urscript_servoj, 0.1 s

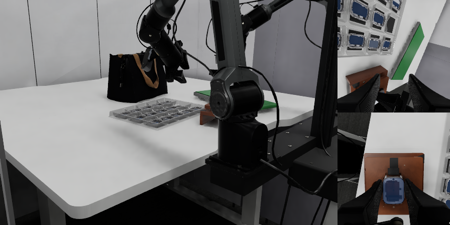R joints 46 109 -71 19 47 -70, 232 17 91, -8 31 -95, 97 24 0, 36. L joints -10 104 -66 -61 53 6, 360 85 155, 14 -75 -65, 31 -59 74, 46. Camera -343 810 302, 70 -66 -27, -68 -73 0
servoj([0.8115, 1.9080, -1.2461, 0.3378, 0.8250, -1.2232]) # right
rq_move(162) # right
servoj([-0.1683, 1.8167, -1.1543, -1.0645, 0.9209, 0.1036]) # left
rq_move(137) # left

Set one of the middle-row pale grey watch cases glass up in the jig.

servoj([0.8018, 1.9202, -1.2226, 0.3723, 0.7877, -1.2613]) # right
rq_move(176) # right
rq_move(136) # left
